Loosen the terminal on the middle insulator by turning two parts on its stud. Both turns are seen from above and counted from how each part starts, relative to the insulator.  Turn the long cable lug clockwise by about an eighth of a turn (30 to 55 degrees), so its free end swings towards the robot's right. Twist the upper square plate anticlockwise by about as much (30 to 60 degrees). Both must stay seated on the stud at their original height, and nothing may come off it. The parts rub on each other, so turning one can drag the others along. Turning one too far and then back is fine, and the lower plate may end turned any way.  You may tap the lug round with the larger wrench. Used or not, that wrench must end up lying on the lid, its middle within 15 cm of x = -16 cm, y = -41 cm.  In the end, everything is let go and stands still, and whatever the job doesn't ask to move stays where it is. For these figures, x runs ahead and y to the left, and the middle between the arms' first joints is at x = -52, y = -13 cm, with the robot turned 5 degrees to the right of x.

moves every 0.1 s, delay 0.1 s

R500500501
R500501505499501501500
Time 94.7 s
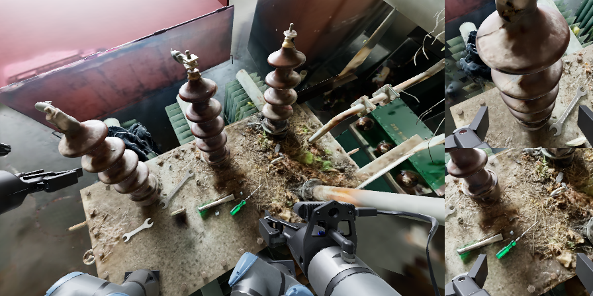C566 R538613263498588547600501503088 L401608285498586551600498506087

R499502510498502503500
R498504516496503505500
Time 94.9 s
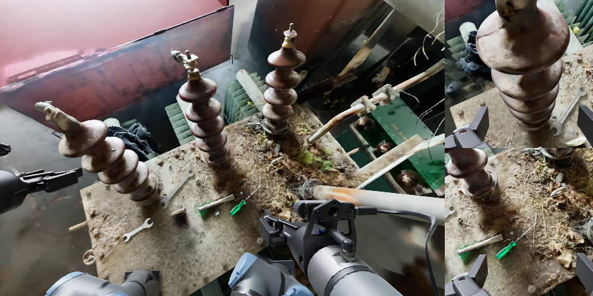C566 R538613264498589546600502502088 L401608285498586551600498506087

R496505522496504506500
R494507528494505507500
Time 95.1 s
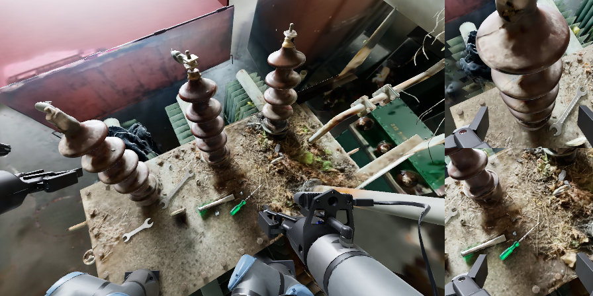C566 R537614267495590544600505500088 L401608285498586551600498506087

R490511532493506508500
R485516536492507508500
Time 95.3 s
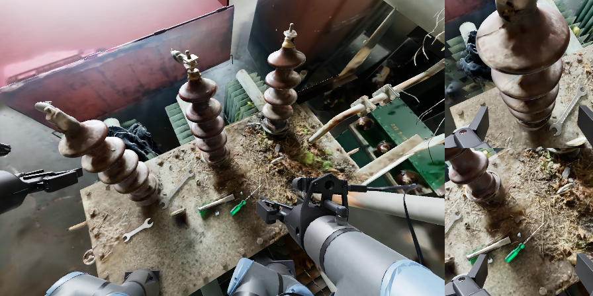C566 R536615272493591541599510496088 L401608285498586551600498506087

R478521540491508507500
R471527542490509507500
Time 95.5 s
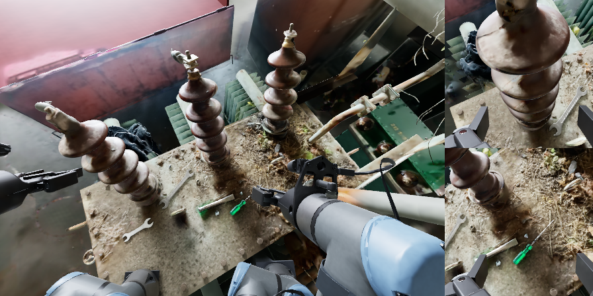C566 R533618279490593537599514491088 L401608285498586551600498506087

R463532542490509506500
R456539541489509505500
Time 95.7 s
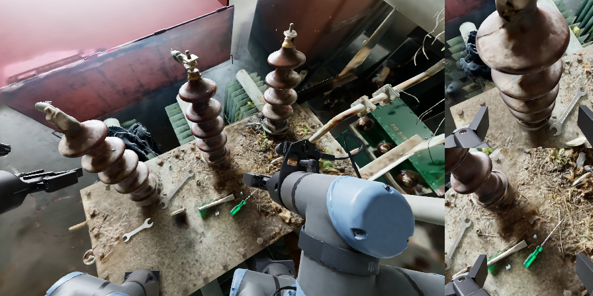C566 R527623286488594531597518484088 L401608285498586551600498506087

R448545538489510504500
R441551534489510503500
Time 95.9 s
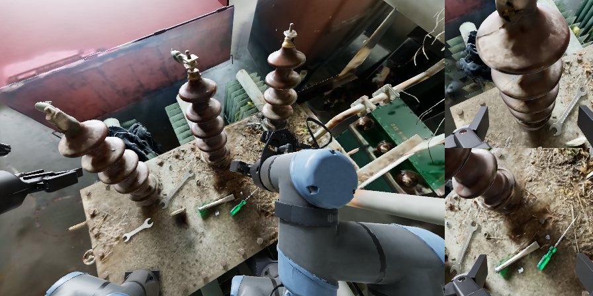C566 R519631293487596525596519478088 L401608285498586551600498506087

R435557527489511501500
R431561520489510500500
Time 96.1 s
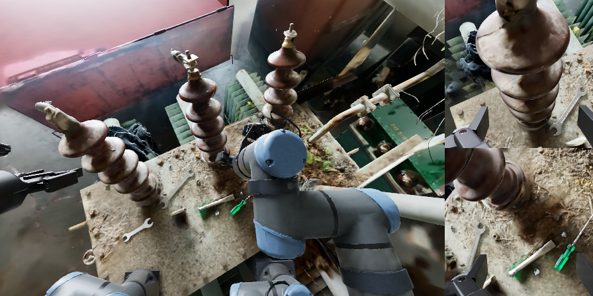C566 R508640299487597519593519470088 L401608285498586551600498506087

R429565512490511499500
R427567504491510498500
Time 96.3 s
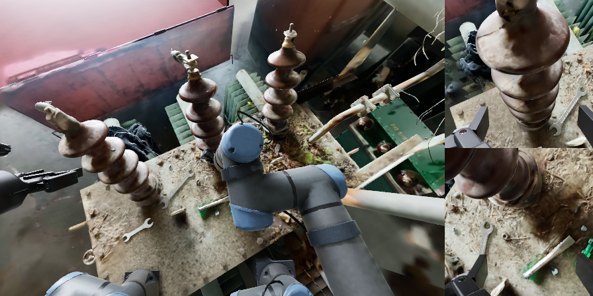C566 R495652303488598513591516462088 L401608285498586551600498506087

R429567496492510497500
R432567489493509496500
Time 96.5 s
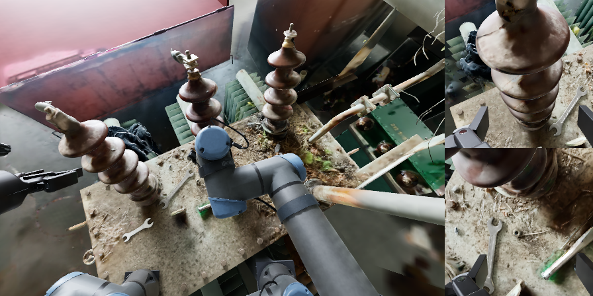C566 R482664303490599508589513456088 L401608285498586551600498506087

R438565484495508496500
R445561480496507496500
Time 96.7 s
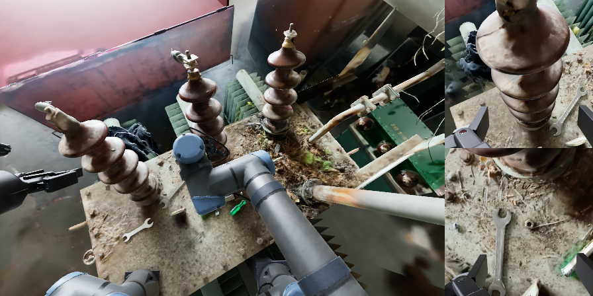C566 R470676300493600505586508450088 L401608285498586551600498506087

R452555478497507496500
R460548478497506496500
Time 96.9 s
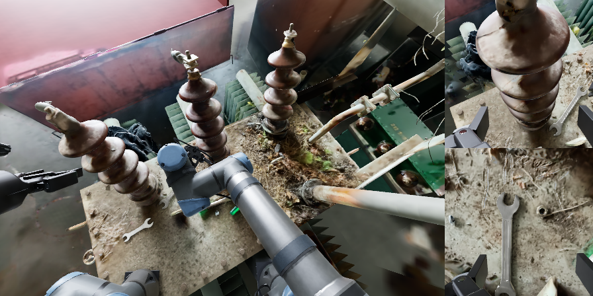C566 R460687296496600503584505446088 L401608285498586551600498506087

R468540480498505497500
R477529485499503498500
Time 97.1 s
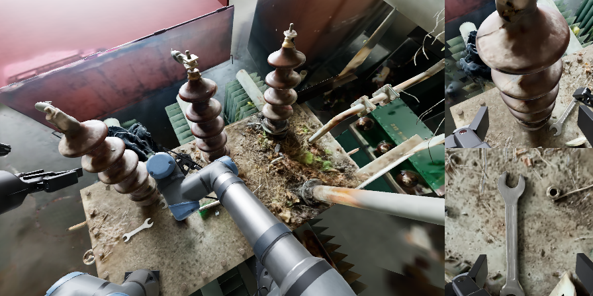C566 R453696292498600501582502443088 L401608285498586551600498506087

R486518490
R495508496
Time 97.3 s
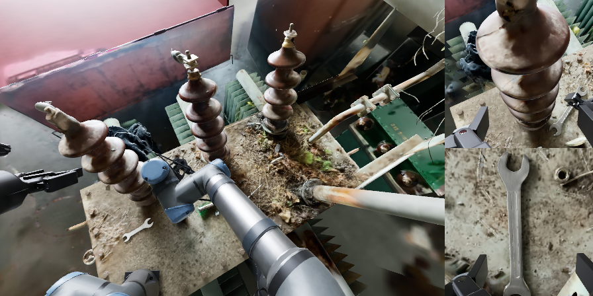C566 R449701290499600500581501442088 L401608285498586551600498506087

R499502499
hold
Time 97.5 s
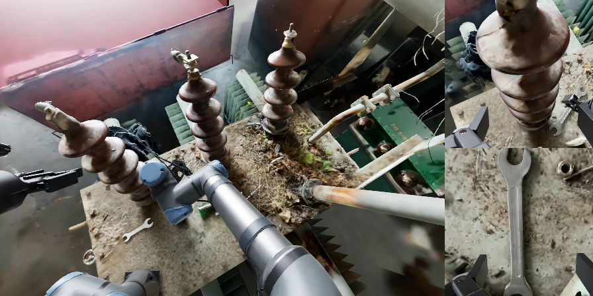C566 R448702289500600501581501441088 L401608285498586551600498506087

hold
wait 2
R499505505499500500460
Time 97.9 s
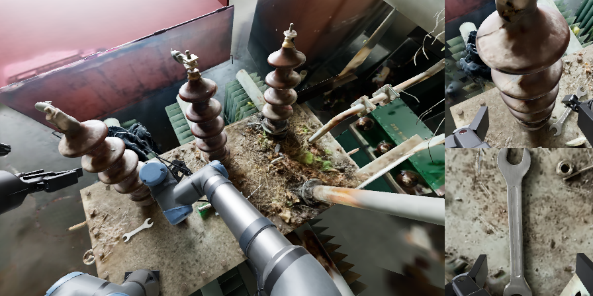C566 R448702289500600500581501441088 L401608285498586551600498506087

R498509509500500500460
R497512512500500500460
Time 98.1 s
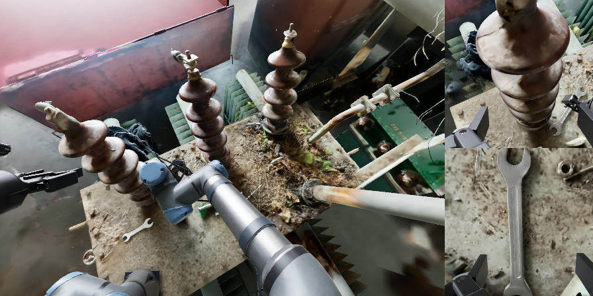C566 R448703290500600500581500441080 L401608285498586551600498506087

R498508508500500500463
R498509507500499500479
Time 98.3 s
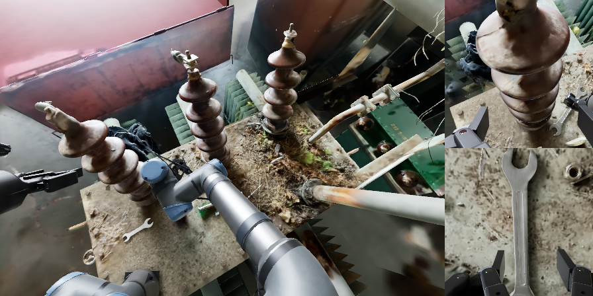C566 R448705291500600500581500441052 L401608285498586551600498506087

R498511505500499500487
R498515506
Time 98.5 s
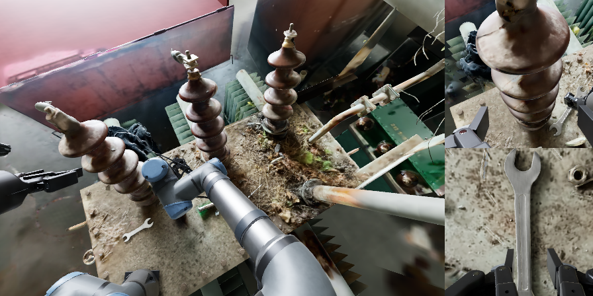C566 R447707293500600500581500442035 L401608285498586551600498506087

R499513505
R499512504
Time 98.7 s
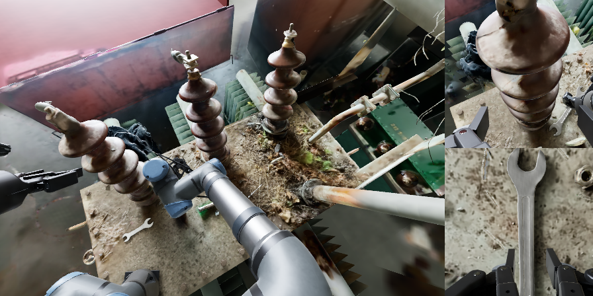C566 R447709293500600500582500442034 L401608285498586551600498506087

R499510502
R500509501
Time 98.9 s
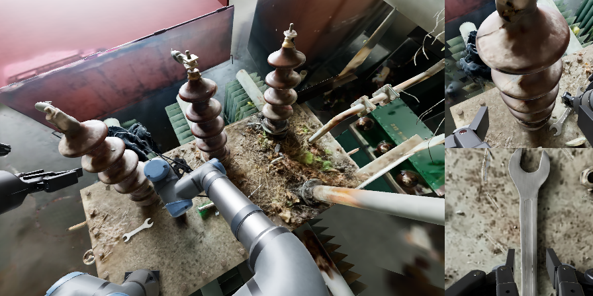C566 R447711294500600500582500442034 L401608285498586551600498506087

R501507500
R500504500500500500466
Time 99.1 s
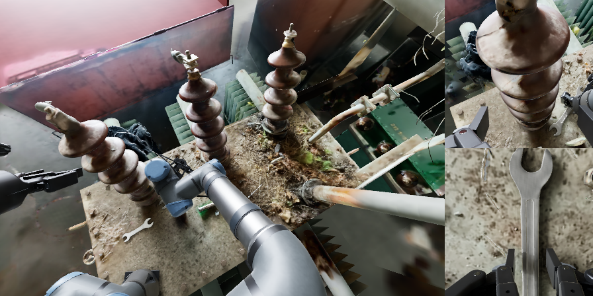C566 R447713294500600500582500442034 L401608285498586551600498506087

R500502500500500500466
R500501500500500500467
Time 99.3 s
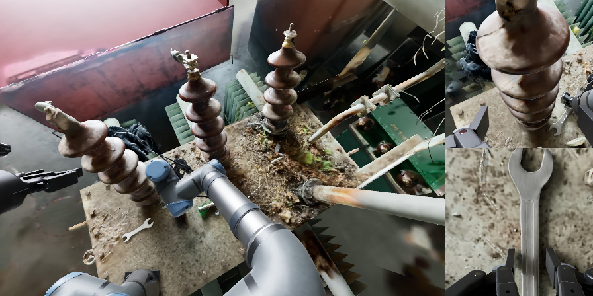C566 R447714294500600500582500442026 L401608285498586551600498506087

R500500500500500500482
R500500500500500500482
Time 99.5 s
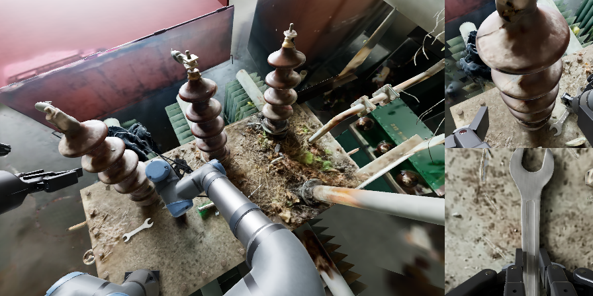C566 R447714294500600500582500442019 L401608285498586551600498506087

R500500500500500500482
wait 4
R500494500
R500488500
R505472495
R508459491
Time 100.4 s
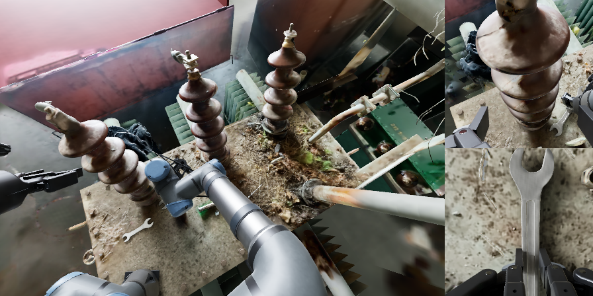C566 R447711294500600500581500442019 L401608285498586551600498506087

R516451483
R520452478
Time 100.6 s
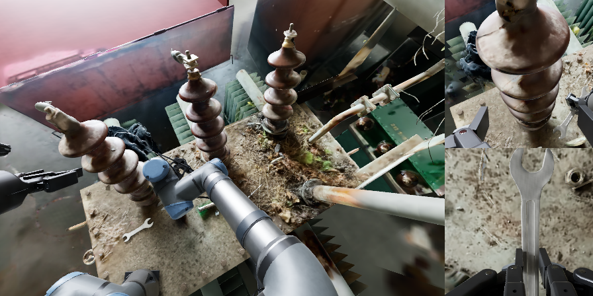C566 R449704291500600500581500442019 L401608285498586551600498506087

R515469484
R506486494
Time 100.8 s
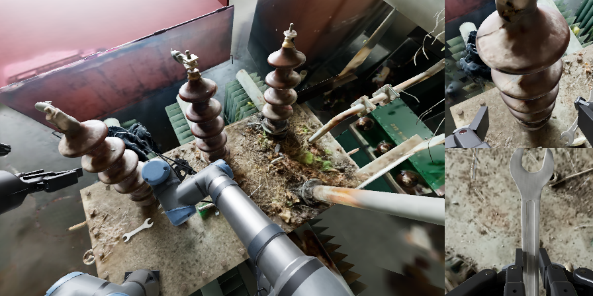C566 R453696288500600500581500442019 L401608285498586551600498506087

hold
hold
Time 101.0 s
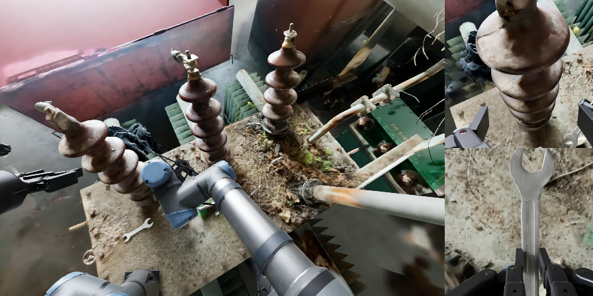C566 R453694287500600500581500442019 L401608285498586551600498506087

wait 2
R507498502
R529497506
R560496510
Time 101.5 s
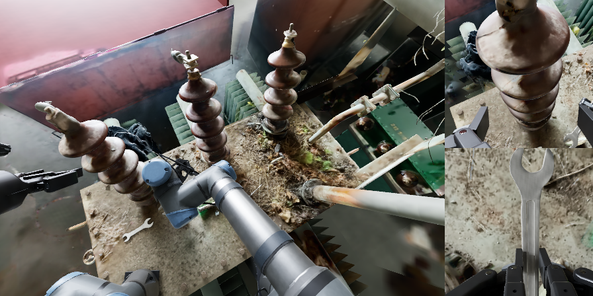C566 R455694287500600500582500442019 L401608285498586551600498506087

R588496510
R607497502
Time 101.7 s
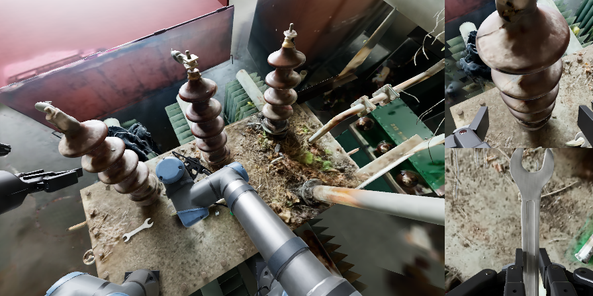C566 R467693289500600500582500442019 L401608285498586551600498506087

R616501490
R616507476
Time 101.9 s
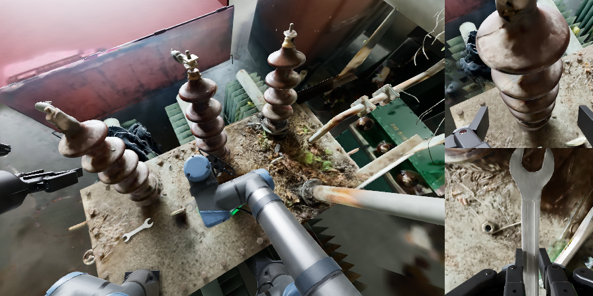C566 R487693290500600500582500442019 L401608285498586551600498506087

R607513464
R592518456
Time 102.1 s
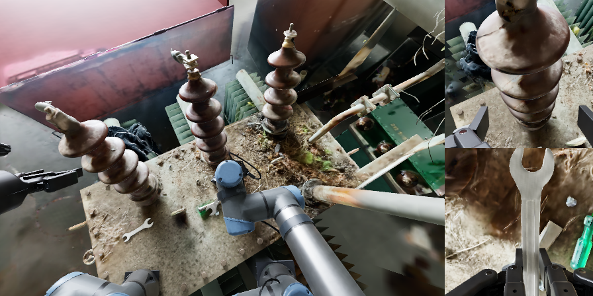C566 R509695285500600500582500442019 L401608285498586551600498506087

R575521453
R556522456
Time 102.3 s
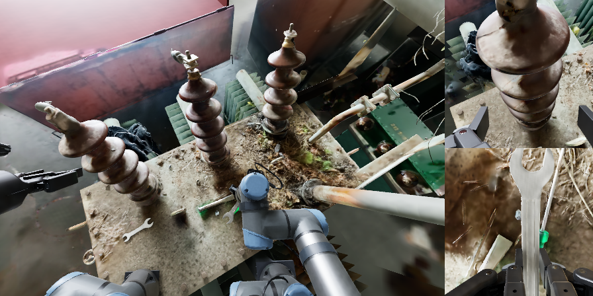C566 R525698277500600500581500442019 L401608285498586551600498506087

R538519464
R522513477
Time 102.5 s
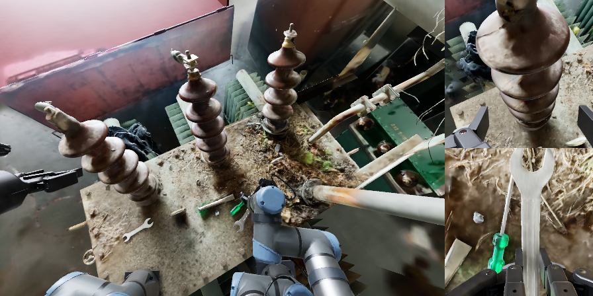C566 R535702269500600500581500442019 L401608285498586551600498506087

R508506490
R502501498
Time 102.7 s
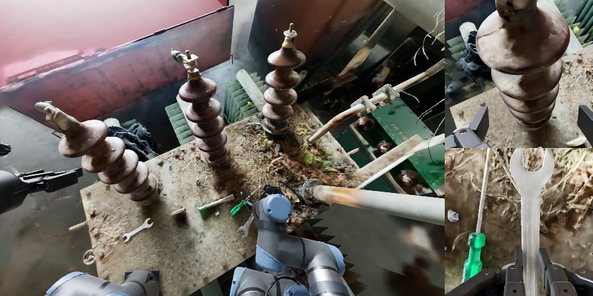C566 R539704266500600500581500442019 L401608285498586551600498506087

R499500499
hold
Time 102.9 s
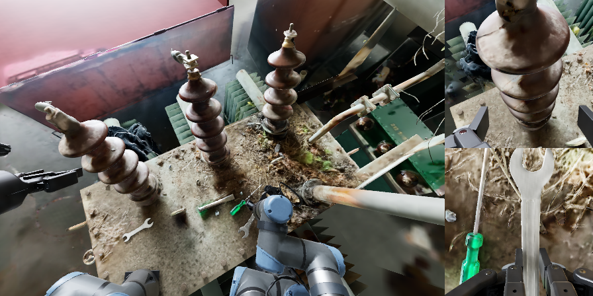C566 R539704265500600500582500442019 L401608285498586551600498506087

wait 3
R500506500
R500512500
R500517500
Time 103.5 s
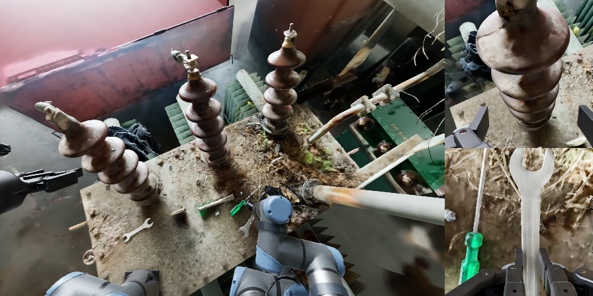C566 R539705265500600500581500442019 L401608285498586551600498506087

R500515500
R500513500
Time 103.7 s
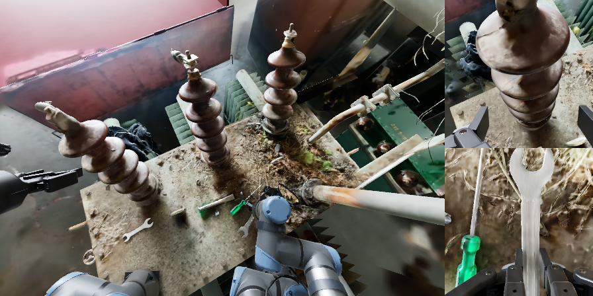C566 R539708265500600500582500442019 L401608285498586551600498506087

R500511500
R500509500
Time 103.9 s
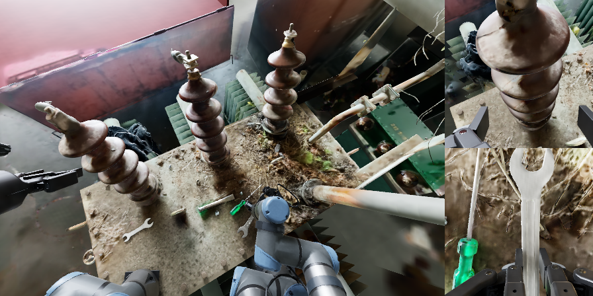C566 R539711265500600500582500442019 L401608285498586551600498506087

R500507500
R500504500500500500518
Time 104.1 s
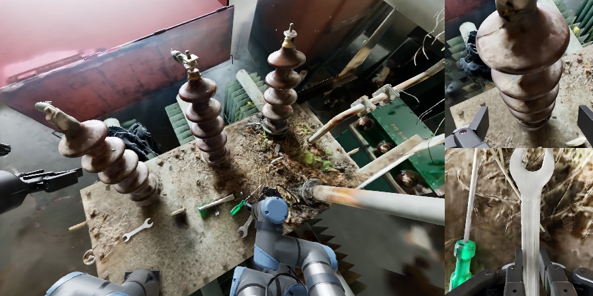C566 R539712265500600500582500442019 L401608285498586551600498506087

R500502500500500500518
R500500500500500500518
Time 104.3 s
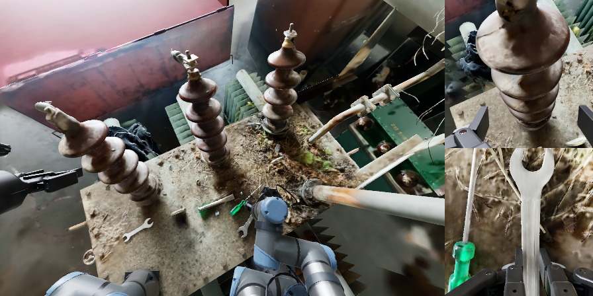C566 R539713265500600500582500442022 L401608285498586551600498506087

R500500500500500500511
hold
